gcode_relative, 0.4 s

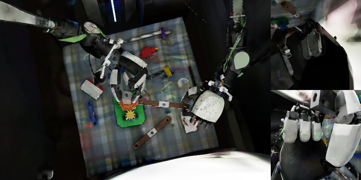R 502 -43 157, 71 -23 -66, -32 -95 -2, 24, tips 39 99 71, 40 48 77, 22 77 8, 37 76 -6, 51 75 -20. L 561 144 90, -29 -82 -50, 94 -33 0, 17, tips 45 -89 66, 42 -45 68, 27 -70 9, 41 -69 -5, 55 -66 -17. Camera 666 -52 1104, -19 5 -98, 23 97 0

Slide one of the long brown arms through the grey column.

T1 G91 G1 X0.0 Y0.0 Z0.0 A0.0 B0.0 C0.0 S8.9
T2 G91 G1 X-2.1 Y-7.1 Z-0.5 A0.0 B0.0 C0.0 S0.2
